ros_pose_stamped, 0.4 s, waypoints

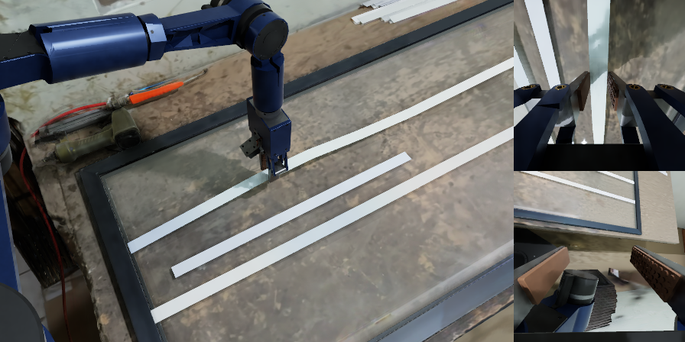R 237 -501 324, 55 7 -83, 51 -81 28, 75. L 461 271 57, 0 0 -100, 84 54 0, 24. Camera 9 241 754, 54 7 -84, 7 -100 -4
right_pose: {position: {x: 0.2366, y: -0.5014, z: 0.3242}, orientation: {x: 0.908, y: 0.301, z: 0.286, w: 0.057}}
right_gripper: {position: 0.0750}
left_pose: {position: {x: 0.4612, y: 0.2705, z: 0.0572}, orientation: {x: 0.480, y: 0.877, z: -0.001, w: 0.000}}
left_gripper: {position: 0.0240}

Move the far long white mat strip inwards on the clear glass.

right_pose: {position: {x: 0.2384, y: -0.5020, z: 0.3252}, orientation: {x: 0.908, y: 0.301, z: 0.287, w: 0.056}}
left_pose: {position: {x: 0.4372, y: 0.2569, z: 0.0285}, orientation: {x: 0.483, y: 0.876, z: -0.003, w: -0.003}}
left_gripper: {position: 0.0199}
